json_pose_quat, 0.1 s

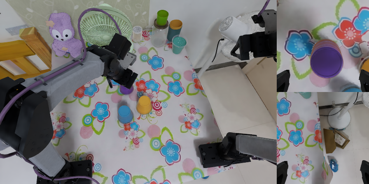R 275 -350 315, 45 4 -89, 1 -100 -4, 89. L 342 59 118, 26 -19 -95, -60 -80 -1, 86. Camera -7 35 715, 42 -5 -91, -12 -99 0
{"right": {"position": [0.275, -0.350, 0.315], "rotation": [0.018, -0.973, -0.001, -0.229], "gripper": 0.089}, "left": {"position": [0.342, 0.059, 0.118], "rotation": [0.048, 0.936, -0.312, 0.156], "gripper": 0.086}}

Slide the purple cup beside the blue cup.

{"left": {"position": [0.343, 0.053, 0.078], "rotation": [0.048, 0.936, -0.312, 0.158], "gripper": 0.080}}
